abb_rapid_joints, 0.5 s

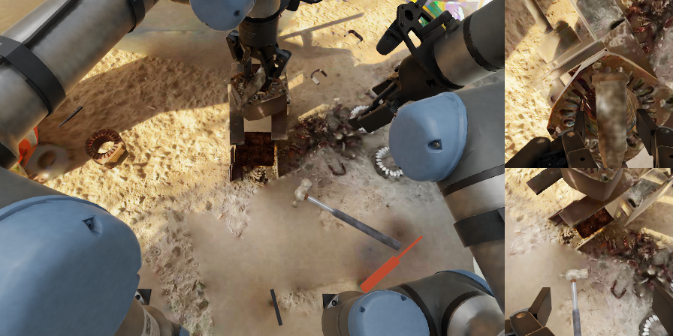R joints -74 -59 -116 -75 106 -37, 355 -242 364, 25 36 -90, 82 -58 0, 88. L joints -110 -102 -82 -86 90 8, 493 -46 297, 0 0 -100, -48 -88 0, 48. Camera 1 -51 806, 46 2 -89, 3 -100 -1
T_ROB_R: MoveAbsJ [-74.2,-58.6,-116.1,-74.7,106.3,-36.8], vmax, fine, tool0;
T_ROB_R: g_MoveTo 87.6;
T_ROB_L: MoveAbsJ [-110.3,-101.8,-81.9,-86.3,90.2,7.6], vmax, fine, tool0;
T_ROB_L: g_MoveTo 48.5;

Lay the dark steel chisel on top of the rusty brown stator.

T_ROB_L: MoveAbsJ [-110.0,-101.4,-73.3,-95.3,90.2,7.9], vmax, fine, tool0;
T_ROB_L: g_MoveTo 55.0;
